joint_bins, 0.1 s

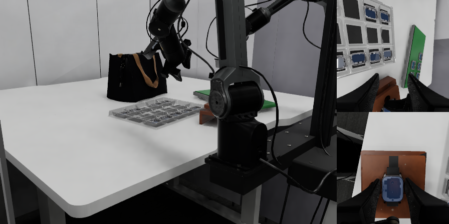R joints 46 110 -70 20 45 -73, 231 16 79, -7 32 -95, 97 25 1, 40. L joints -14 100 -64 -57 41 18, 368 82 159, 27 -66 -70, 1 -73 68, 46. Camera -343 810 302, 70 -66 -27, -68 -73 0

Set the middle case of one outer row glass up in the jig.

128 126 127 127 131 130 131 128 128 128 128 128 128 119
